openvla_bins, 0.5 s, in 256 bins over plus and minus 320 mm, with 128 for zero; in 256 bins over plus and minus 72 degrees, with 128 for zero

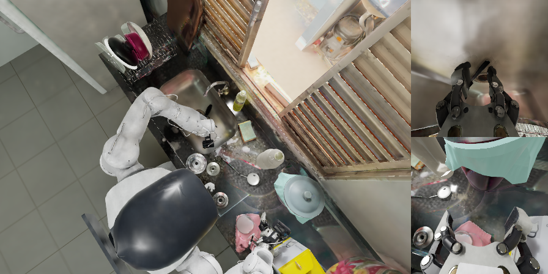R 329 393 1030, 51 -52 69, 78 62 -10, 120. L -13 -57 1380, -3 -1 100, -99 14 -3, 34. Camera 1222, 0 -19 -98

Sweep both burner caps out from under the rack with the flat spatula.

128 128 128 128 128 128 255 128 130 131 128 130 141 115
